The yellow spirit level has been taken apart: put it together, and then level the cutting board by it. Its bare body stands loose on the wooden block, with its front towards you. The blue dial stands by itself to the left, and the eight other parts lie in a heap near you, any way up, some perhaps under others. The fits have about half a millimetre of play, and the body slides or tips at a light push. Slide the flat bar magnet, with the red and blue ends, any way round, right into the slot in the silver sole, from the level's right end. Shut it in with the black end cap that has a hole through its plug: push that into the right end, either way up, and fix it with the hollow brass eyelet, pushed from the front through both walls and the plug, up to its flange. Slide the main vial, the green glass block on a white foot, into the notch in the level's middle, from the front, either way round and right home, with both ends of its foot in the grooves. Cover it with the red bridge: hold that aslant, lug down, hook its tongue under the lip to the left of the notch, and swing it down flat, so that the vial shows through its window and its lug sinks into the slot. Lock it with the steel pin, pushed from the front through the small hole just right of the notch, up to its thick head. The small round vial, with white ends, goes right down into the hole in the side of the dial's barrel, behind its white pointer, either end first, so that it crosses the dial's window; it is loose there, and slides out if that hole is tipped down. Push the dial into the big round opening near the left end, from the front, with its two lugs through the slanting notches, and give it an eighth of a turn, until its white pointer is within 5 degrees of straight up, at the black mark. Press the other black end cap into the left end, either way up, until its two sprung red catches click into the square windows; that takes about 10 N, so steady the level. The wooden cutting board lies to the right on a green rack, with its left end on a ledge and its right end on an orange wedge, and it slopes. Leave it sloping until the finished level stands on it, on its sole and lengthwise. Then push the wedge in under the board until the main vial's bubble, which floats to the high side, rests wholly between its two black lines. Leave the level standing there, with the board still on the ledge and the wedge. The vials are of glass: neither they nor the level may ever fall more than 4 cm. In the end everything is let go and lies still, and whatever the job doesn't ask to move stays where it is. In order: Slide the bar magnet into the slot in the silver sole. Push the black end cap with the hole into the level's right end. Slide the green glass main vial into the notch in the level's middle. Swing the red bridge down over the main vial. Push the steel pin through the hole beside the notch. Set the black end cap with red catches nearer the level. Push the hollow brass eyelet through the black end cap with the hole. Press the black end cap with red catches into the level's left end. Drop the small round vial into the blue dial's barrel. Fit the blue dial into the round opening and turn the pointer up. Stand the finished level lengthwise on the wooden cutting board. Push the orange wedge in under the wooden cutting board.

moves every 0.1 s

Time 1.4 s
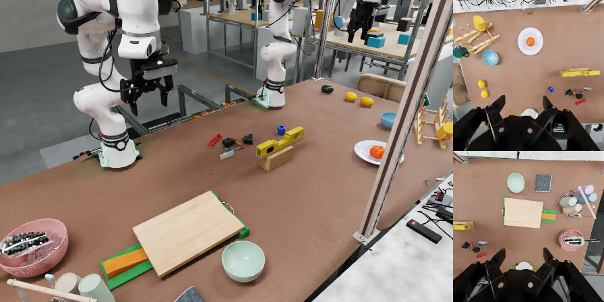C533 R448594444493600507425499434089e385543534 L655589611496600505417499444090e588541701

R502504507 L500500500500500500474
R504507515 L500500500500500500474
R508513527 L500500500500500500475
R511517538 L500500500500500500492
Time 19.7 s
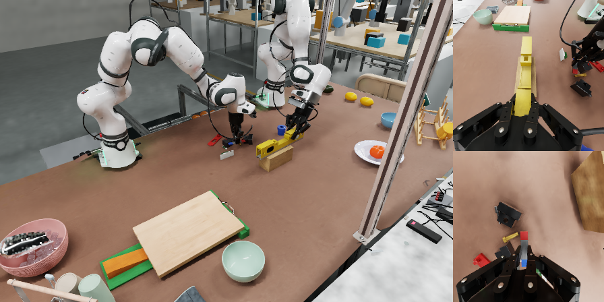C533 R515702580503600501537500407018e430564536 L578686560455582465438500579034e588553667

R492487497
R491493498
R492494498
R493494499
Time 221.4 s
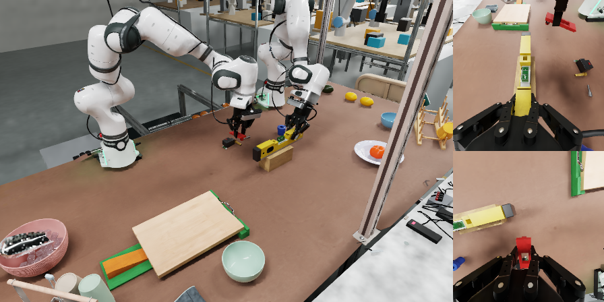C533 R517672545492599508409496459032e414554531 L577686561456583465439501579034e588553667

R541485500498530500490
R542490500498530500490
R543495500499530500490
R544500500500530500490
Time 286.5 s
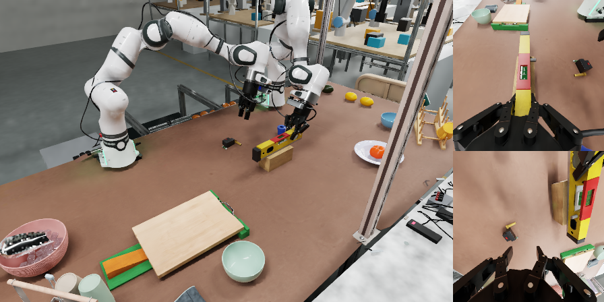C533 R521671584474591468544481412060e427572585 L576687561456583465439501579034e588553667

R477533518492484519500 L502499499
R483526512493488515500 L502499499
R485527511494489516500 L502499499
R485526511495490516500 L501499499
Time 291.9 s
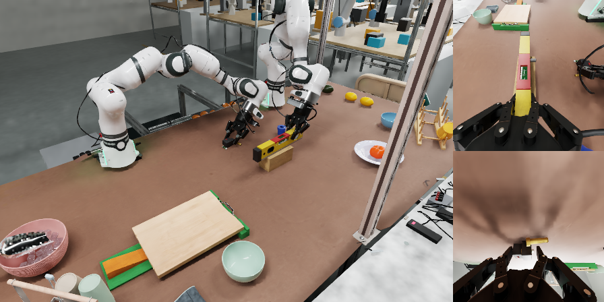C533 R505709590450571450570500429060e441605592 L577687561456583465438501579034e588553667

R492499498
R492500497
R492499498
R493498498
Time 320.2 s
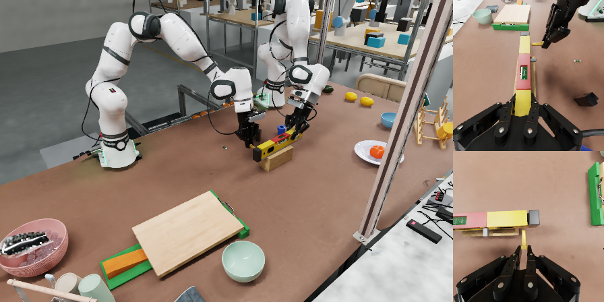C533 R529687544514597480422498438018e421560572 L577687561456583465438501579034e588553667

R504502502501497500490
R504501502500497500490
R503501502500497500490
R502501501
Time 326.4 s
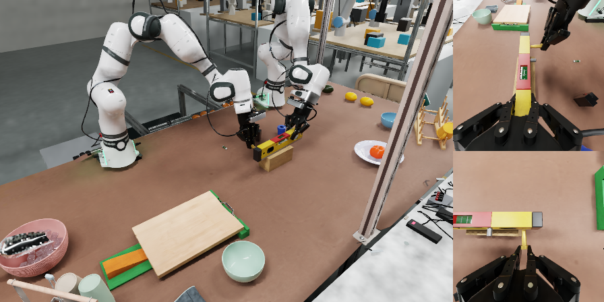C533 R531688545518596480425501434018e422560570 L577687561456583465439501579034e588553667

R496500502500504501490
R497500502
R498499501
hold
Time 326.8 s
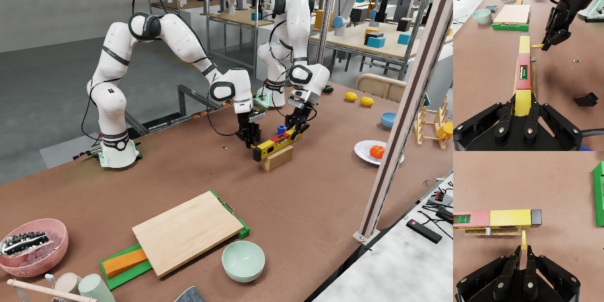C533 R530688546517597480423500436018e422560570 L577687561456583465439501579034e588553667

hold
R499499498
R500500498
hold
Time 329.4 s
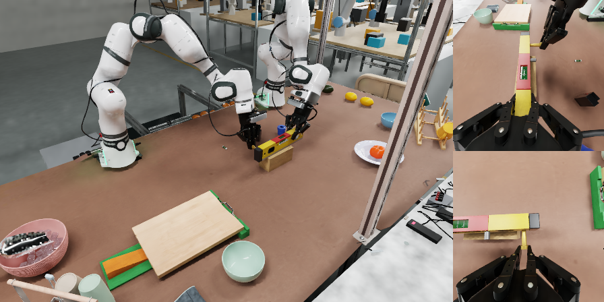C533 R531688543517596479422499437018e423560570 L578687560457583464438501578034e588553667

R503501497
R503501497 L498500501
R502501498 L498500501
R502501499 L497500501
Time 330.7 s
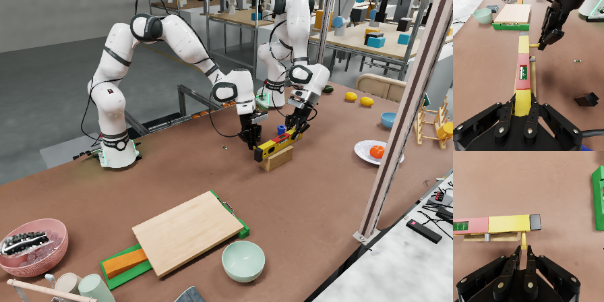C533 R533688542517596480423500437018e424561569 L577687561456583465439501579034e588553667

R499500504
R498499506 L503499498
R497499508 L503499498
R497499508 L503499498
R498499507 L503499498
R498499505 L503499498
R499499504 L503499498
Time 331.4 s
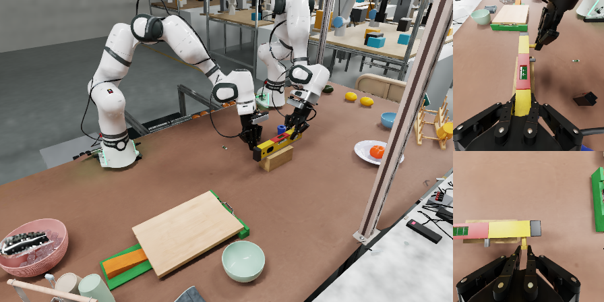C533 R533688541517596479422500437018e424561569 L576687561455582465439501580034e588553667

R499499503 L503499498
R499499504 L503499498
R498500505 L503499498
R497500507 L503499498
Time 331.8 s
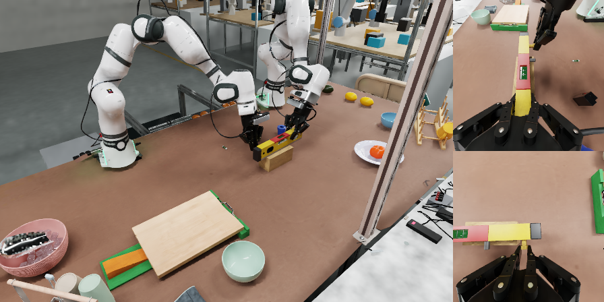C533 R534688540517596479423500437018e425562569 L576687561455582465439501580034e588553667

R496499507 L503499498
R496499508 L503499498
R496499508 L503499498
R496499508 L503499498
R496499508 L503499498
R496499507 L502499498
R496500507 L502499498
R496499507 L502499499
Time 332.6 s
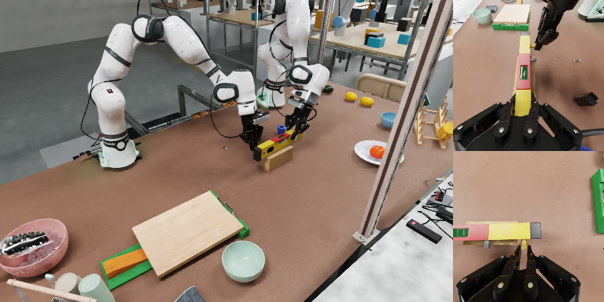C533 R534688540517596479423500437018e425562570 L577687561456583465438501579034e588553667

R496499506
R496499505
R496499505
R496499504
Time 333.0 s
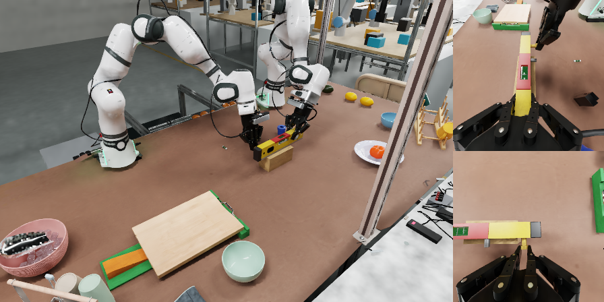C533 R534688541517596479423500437018e424562570 L577687561456583465438501579034e588553667

R497499503
R498499502
hold
hold
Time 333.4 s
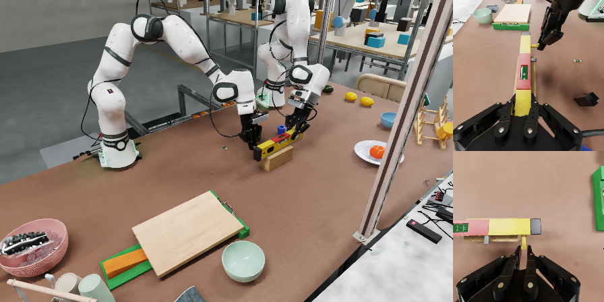C533 R533688542516597480423500436018e424561570 L577687561456583465438501579034e588553667

R501499498
R501499498
R501499498
R501499498
R501499498
R501499498
R501499498
R502499497
R503499496
R505499494
R507500491501500500490
R509500489
R511500488
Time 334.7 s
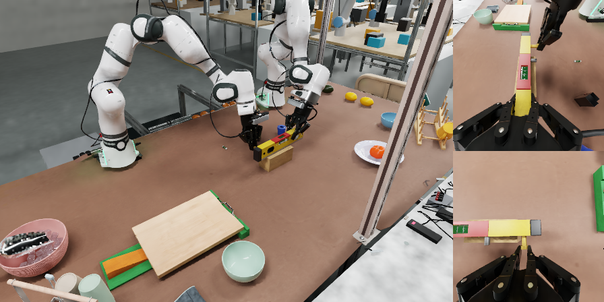C533 R534688541517597481423501437018e424561569 L577686560456583464438501578034e588553667

R512500487
R512500487 L499501502
R512500488 L499502502
R513500487 L499502503
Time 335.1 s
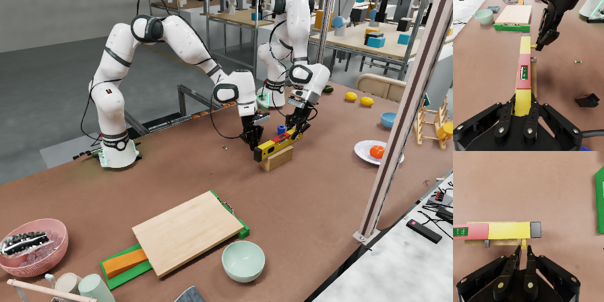C533 R534688540517597482423502436018e425561567 L577686560457583464438501578034e588553667

R514501486 L498502503
R514501486 L498502503
R515501486 L498503503
R515501485 L499503503
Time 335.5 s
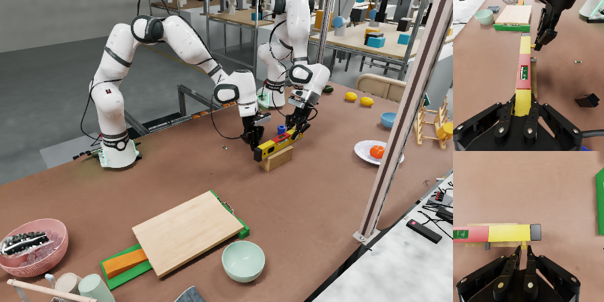C533 R535688539517597483423502436018e425562567 L577686560457583464438501578034e588553667

R514502486 L499503503
R513502487 L499503503
R512502489 L499502503
R511502490 L499502503
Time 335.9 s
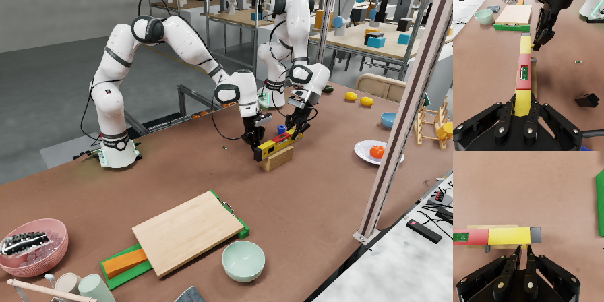C533 R536688538517597482423502436018e426562567 L577686560456583464438501578034e588553667

R511502490 L499502503
R510501490 L499502502
R508501492
R505501495
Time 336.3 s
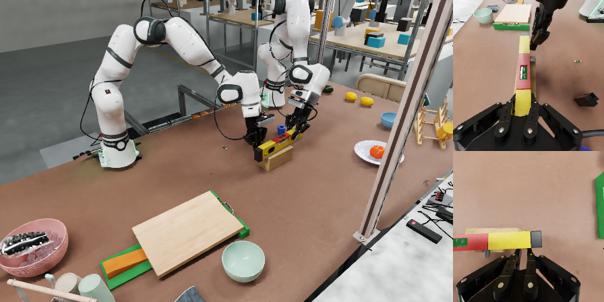C533 R538688536516597481423500436018e428564567 L578687561456583464438501578034e588553667

R503501496
R502501497 L498500500
R501501497 L497500500
R501501498 L497500500
R501501498 L497500500
R501501498 L497500500
R501501498 L497500500
R501501498 L497500500
R501501498 L497500500
R501501498 L497500500
R501501498 L497500500
R501501498 L497500500
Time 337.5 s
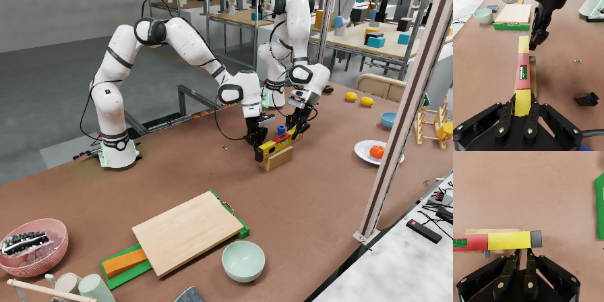C533 R539688536516597481423500436018e428564567 L578687561456583464438501578034e588553667

R501501498 L497500500
R501501498 L498500500
R501501498 L497500500
R500501498499500500540 L497500500
R500501498500500500540 L497500500
R500501499500500500540 L498500500
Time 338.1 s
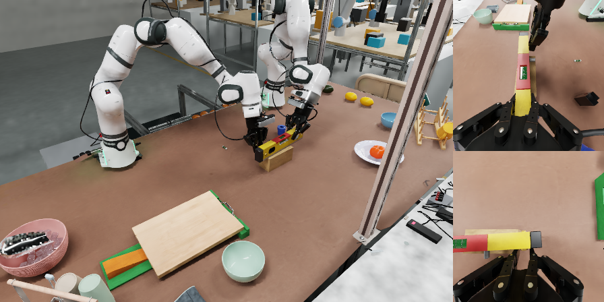C533 R538688535516597481423500436033e428564567 L578687561457583464438501579034e588553667

R500500500500500500537 L498500500
R500499502500500499524 L498500500
R499498504500500500510
R496496505
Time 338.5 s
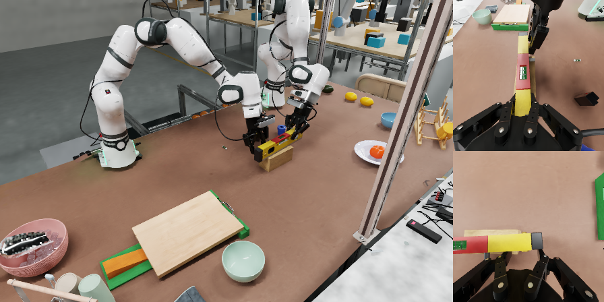C533 R539689535516597481423500436064e428564567 L577687561456583465439502579034e588553667

R494494508
R491486511
R488479514
R487470515501499500500
R485463516501497501500
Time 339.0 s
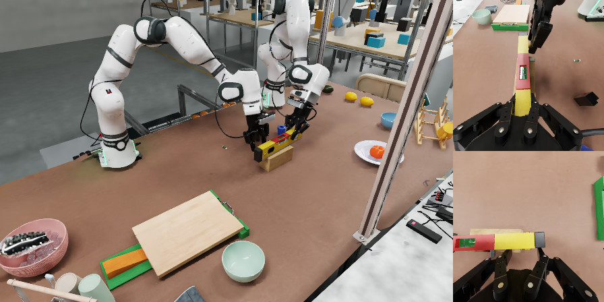C533 R539686537517597480424500435063e427564568 L577687561456583465439502579034e588553667

R486463515502491501500
R487465513503486502500
R489472511503480503500 L502500499
R491478512504476504500 L504500499
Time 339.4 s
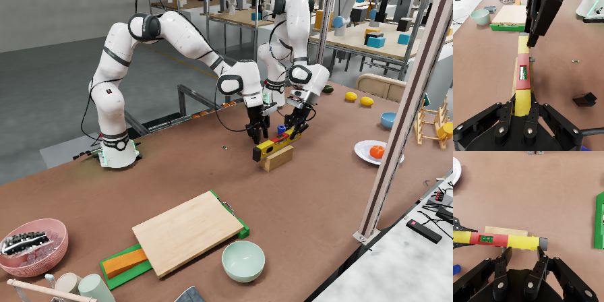C533 R542677538521596482431502427063e424560566 L576687561455582465440501580034e588553667

R492484514504474505500 L505500498
R494487517505473505500 L505500498
R496488520506473504500 L505500498
R497489521506473503500 L505500498
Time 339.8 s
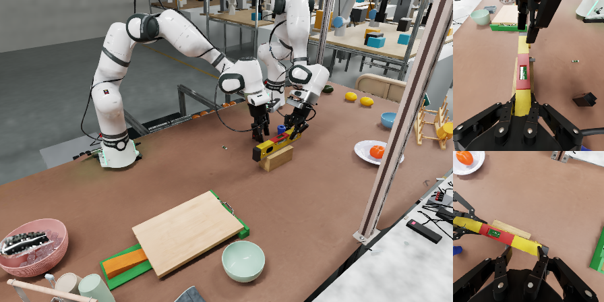C533 R545673537524597490456501410063e424559561 L576687561455582465440501580034e588553667

R498490522506473502500 L505500498
R498490522506473502500 L505500498
R498490522505473501500 L505500498
R498490522505473501500 L505500498
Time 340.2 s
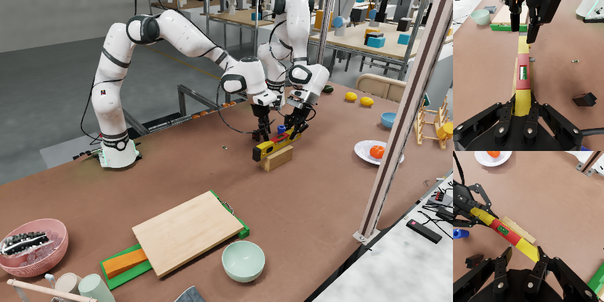C533 R549671538526596497479503402063e425559558 L576687561455582465439501580034e588553667

R499492522505473500500 L505500498
R499494522505472500500 L505500498
R500495521504472499500 L505500498
R502496521504473498500 L504500499
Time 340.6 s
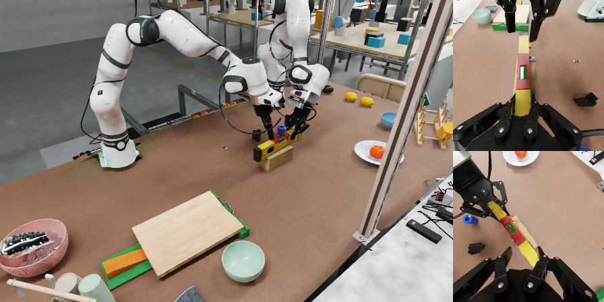C533 R552669539529595507510504401063e426560554 L577687561456583465439501579034e588553667

R503498522503473498500 L502500499
R504501522503473498500
R505503522503473497500
R506505522503473496500
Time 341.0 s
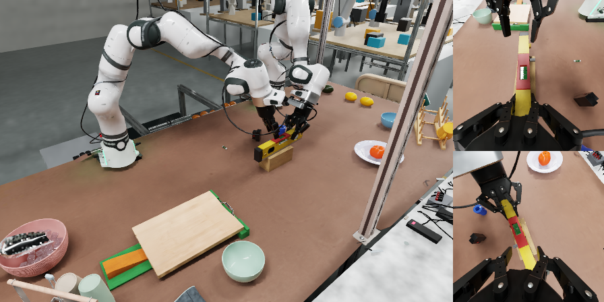C533 R555670540531594515536503407063e428561550 L577687561456583465438501579034e588553667

R507506522503473496500
R507506522503474495500
R505508523503479497500
R503508524503484498500
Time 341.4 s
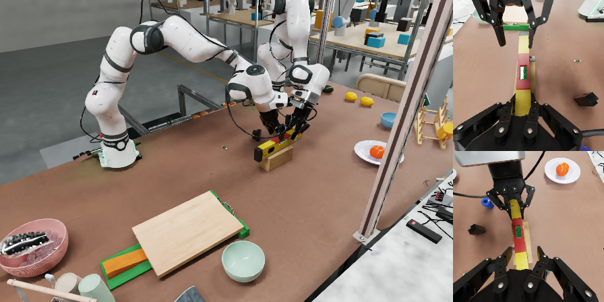C533 R559672541533592521556499417063e431564547 L577687561456583465438501579034e588553667

R501508524503489500500
R500506525503491500500e504504493
R498502523504493501500e501501494
R497502522503495501500
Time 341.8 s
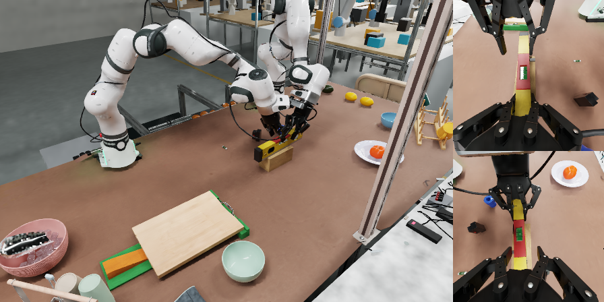C533 R561675542533591524562499421063e433567546 L577687561456583465438501579034e588553667

R496502519503496501500
R496504521502497502500
R496503521502497502500
R496501520502497501500
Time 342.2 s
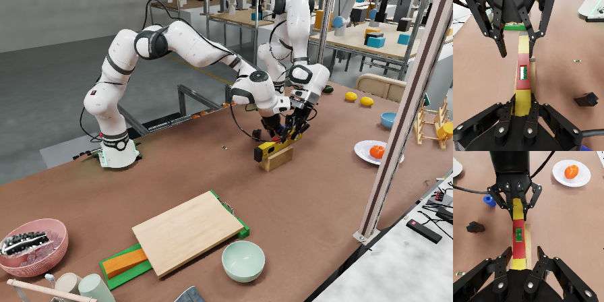C533 R562677543532591525562499422063e434568545 L577687561456583465438501579034e588553667

R495499519502497501500
R494497519502498501500
R494496518502498501500
R494496518502498501500
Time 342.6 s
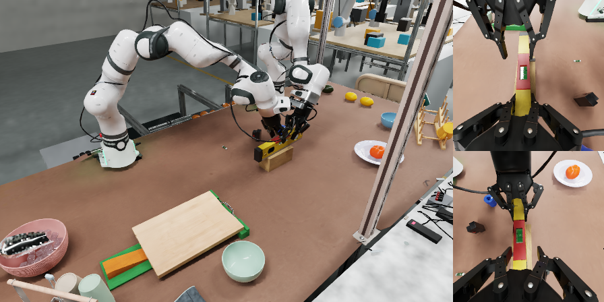C533 R562678544532591525563499422063e435568545 L577687561456583465438501579034e588553667

R494496516502498501500
R494497510
R494497504
R494497500
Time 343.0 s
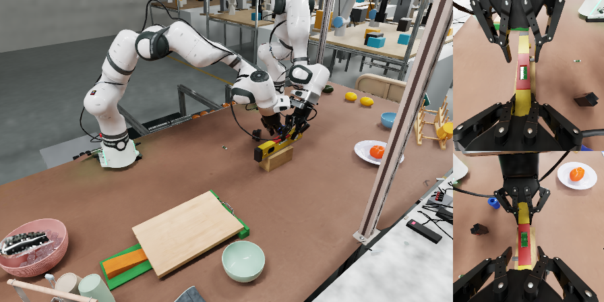C533 R562677548532591527564500423063e435568546 L577687561456583465438501579034e588553667

R494497499
R494498500
R494499500
R495500501
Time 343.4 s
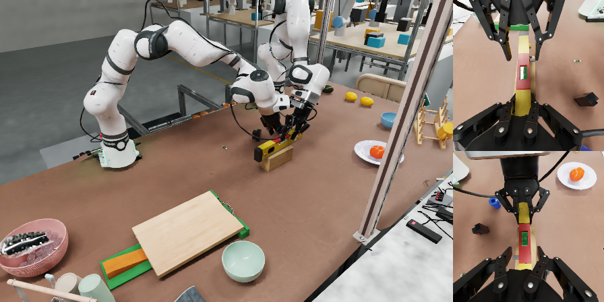C533 R561676547532591528564501423063e434567545 L577687561456583465438501579034e588553667

R496501500
R498501500
hold
hold
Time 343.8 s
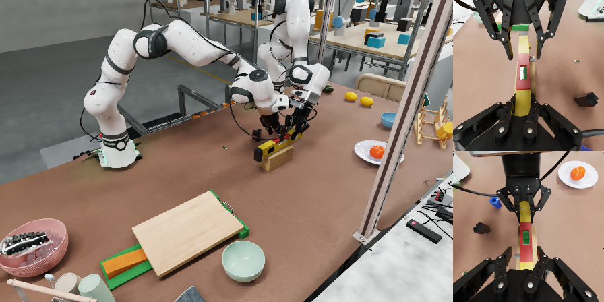C533 R560677548531591528564501423063e434567545 L577687561456583465438501579034e588553667

hold
L500500500500500500525
L500500500500500500525
L500500500500500500525
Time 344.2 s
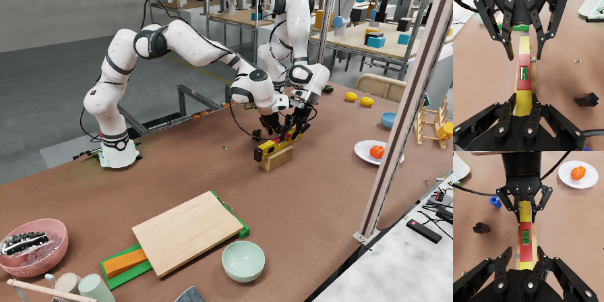C533 R560677547531591527564501424063e434567545 L577686560456582464438501579047e588553667

L499501501500500500517
L499504505
L498505506
L498505506
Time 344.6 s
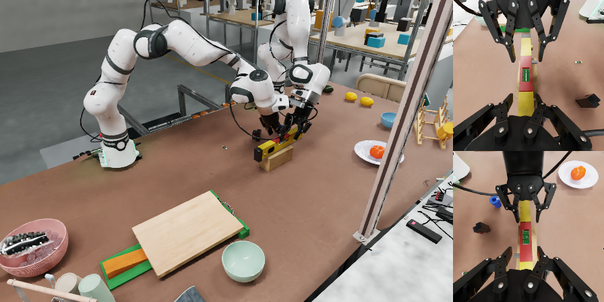C533 R560677547531591527565501424063e434567545 L577685559456582464438502578058e588553667

L498505506
L499504505
L499502503
hold
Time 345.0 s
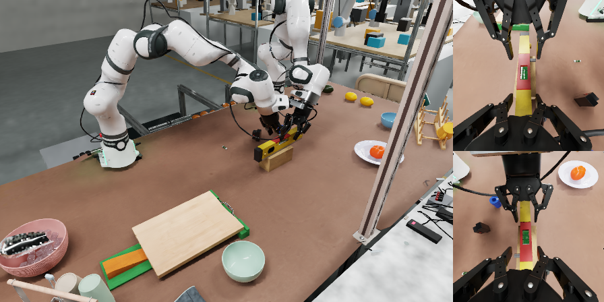C533 R560677547531591527564501423063e434567545 L577687561456583465438501579058e588553667

hold
L500498500
L501498501
L503493503
L505489505
L510479509
L514470514
L512461521500504498500
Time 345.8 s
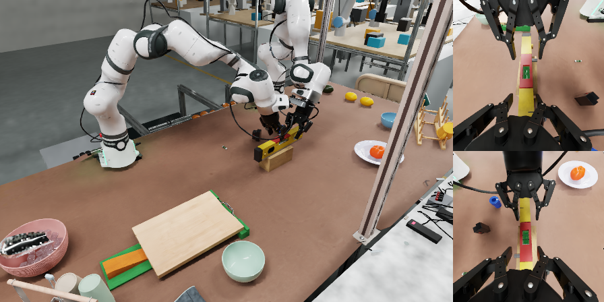C533 R560676548531591527564501423063e434567545 L580684561457583464438502578058e588551669

L507456528501507497500
L496457534502513494500
L487460538502518492500
L479468540503521490500
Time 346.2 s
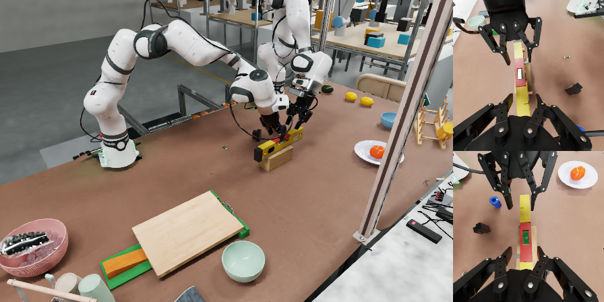C533 R560676548531591527564501423063e434567545 L579674567458586470449506586058e586547679

L475476541503523489500
L472486540503524489500
L472493540503525489500
R502503500 L473501539503525489500
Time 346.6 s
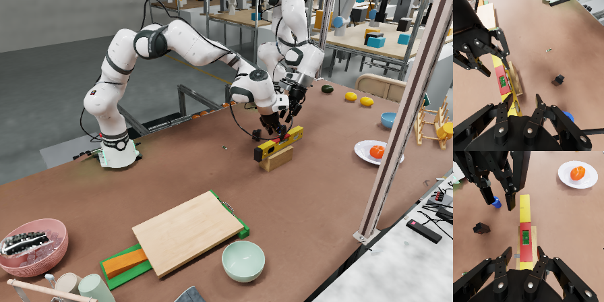C533 R560676548531591527564501423063e434567545 L570671576461590481472508596058e583544686

R504506501 L475506538503526489500
R507512503500499499500 L476511538503527490500
R511518505501498499500 L477515537503529491500
R513523506 L478521536503528492500
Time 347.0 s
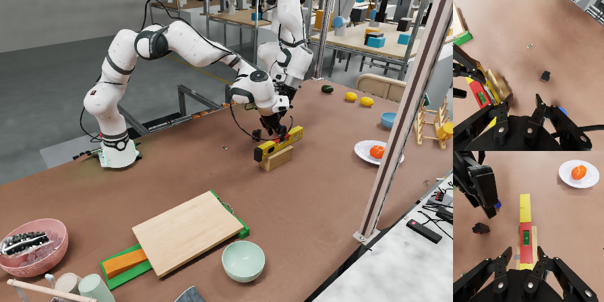C533 R561678548531591527564501424063e435568546 L561675586467594493497506600058e581544687

R514525507 L481525533503527493500
R513522506 L486523526503522494500
R512518505 L489524520503519495500
R511514504 L492524515503516496500
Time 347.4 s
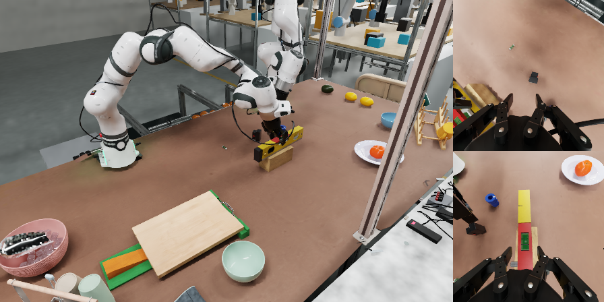C533 R563684550530591527565502424063e438572546 L556682594471596502518503598058e580544686

R509510504501498498500 L494523512502514496500
R508509504 L495521509502512497500
R507508504 L497518507501511497500
R506507503 L498514504500509497500
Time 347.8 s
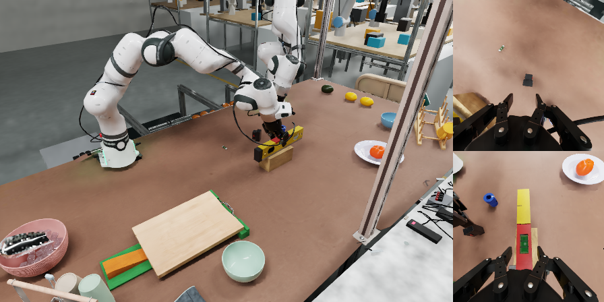C533 R564686550530591528565501424063e439573546 L553687597473596507527500596058e580545682

R506506503 L499512502499508497500
R506506502 L500511502499508498500
R506506503 L500511502500508498500
R506507503 L500511503500508498500
